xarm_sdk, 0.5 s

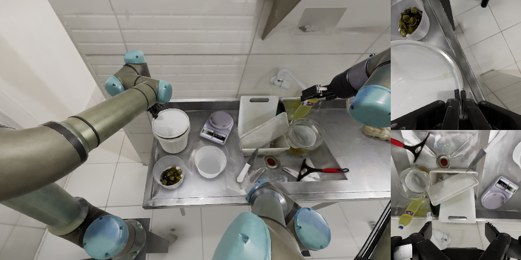R 378 -392 428, 50 -1 -86, -1 100 -2, 88. L 524 239 195, -5 -6 -100, 44 90 -7, 4. Camera -50 52 828, 60 -2 -80, -3 -100 0
right.set_servo_cartesian([378.2, -392.1, 427.6, -178.8, 30.2, -178.8])
right.set_gripper_position(850)
left.set_servo_cartesian([524.3, 238.5, 194.9, -175.7, -0.9, 153.9])
left.set_gripper_position(36)

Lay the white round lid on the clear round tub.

left.set_servo_cartesian([523.9, 238.4, 193.4, -175.5, -1.2, 153.9])
left.set_gripper_position(234)
